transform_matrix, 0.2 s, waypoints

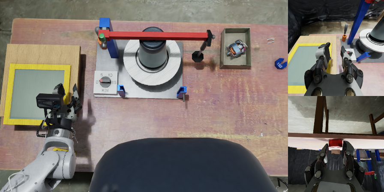R 99 -369 19, 57 7 -82, -12 99 0, 43. L 360 270 208, 97 0 -26, 0 -100 0, 30. Camera 188 23 1067, 17 0 -98, 3 -100 0
right matrix: -0.814 -0.117 0.570 0.099 -0.094 0.993 0.069 -0.369 -0.574 0.003 -0.819 0.019; gripper: 0.043
left matrix: 0.256 -0.003 0.967 0.360 0.000 -1.000 -0.003 0.270 0.967 0.001 -0.256 0.208; gripper: 0.030

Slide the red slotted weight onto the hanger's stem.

right matrix: -0.813 -0.118 0.570 0.099 -0.095 0.993 0.070 -0.369 -0.574 0.003 -0.819 0.030; gripper: 0.000
left matrix: 0.248 -0.027 0.969 0.363 -0.006 -1.000 -0.026 0.256 0.969 0.000 -0.248 0.209; gripper: 0.040
